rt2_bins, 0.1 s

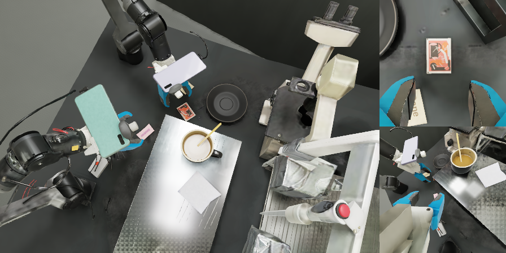R 149 -66 214, 34 49 -81, 61 -76 -21, 67. L 223 126 47, 27 -22 -94, -67 -75 -1, 73. Camera 372 -244 1014, -7 27 -96, 96 26 0

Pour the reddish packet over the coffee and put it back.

0 128 128 128 128 128 128 140 131 126 127 128 130 129 128
